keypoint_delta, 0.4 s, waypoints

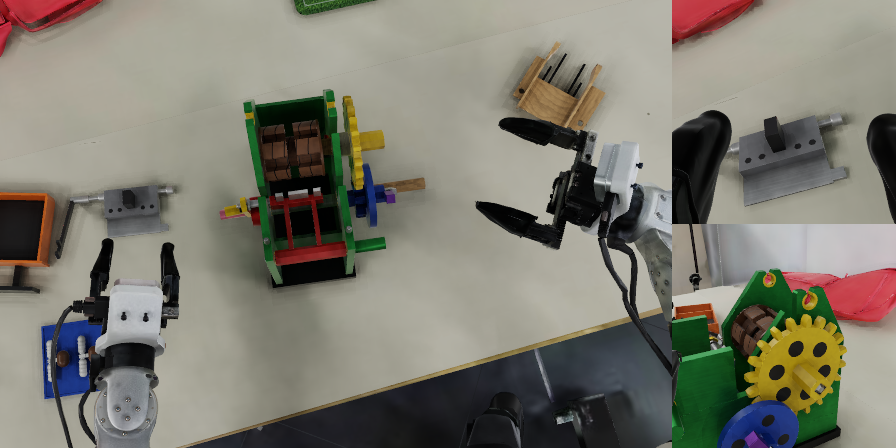R 153 628 217, -95 -11 31, 31 1 95, 81. L -212 734 159, -7 22 97, 95 32 -1, 49. Camera 835, 0 97 25, 100 0 0

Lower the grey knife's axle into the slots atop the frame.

R500500500498500496501500504 L476486496503531488488560481
